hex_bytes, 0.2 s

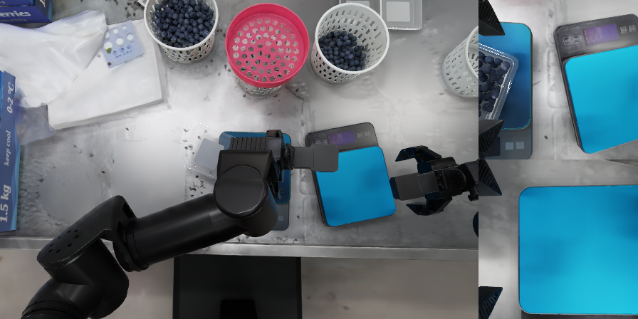R 415 814 36, -5 100 -1, -18 0 98, 103. L 104 778 69, 25 97 0, -4 1 -100, 98. Camera 878, 2 99 11, 100 -2 0

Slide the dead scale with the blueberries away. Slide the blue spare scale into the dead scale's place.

80080080080080080000093A7DC8CA8048707F40CF
